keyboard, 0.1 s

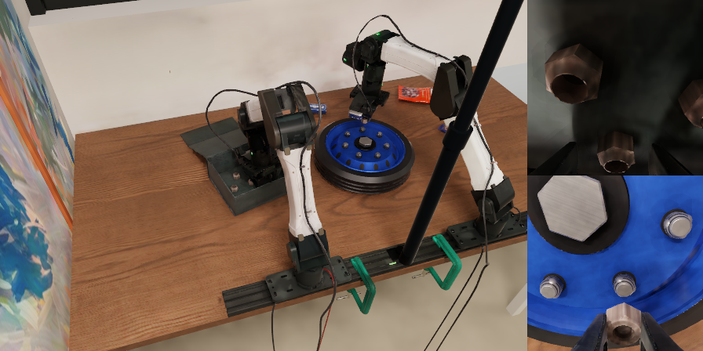R 314 784 1049, 2 100 -2, -87 2 49, 20. L 6 891 860, 12 98 -16, 77 1 64, 41. Camera 912, 0 70 71, 100 0 0

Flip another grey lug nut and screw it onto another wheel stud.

R> d1 f5 s1 x7 L> r1 x29
